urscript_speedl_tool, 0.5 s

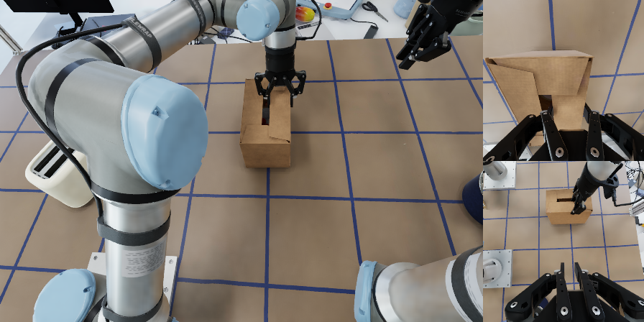R 324 435 487, -25 97 1, 9 1 100, 26. L 65 626 545, 2 95 -31, 100 -5 -8, 61. Camera 775, -7 87 49, 100 8 0

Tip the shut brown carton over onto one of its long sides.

speedl(in_tool([0.000, 0.000, 0.000, 0.00, 0.00, 0.00]), a=5) # right
rq_move(180) # right
speedl(in_tool([-0.010, -0.047, -0.030, -0.30, 0.00, 0.10]), a=5) # left
rq_move(196) # left
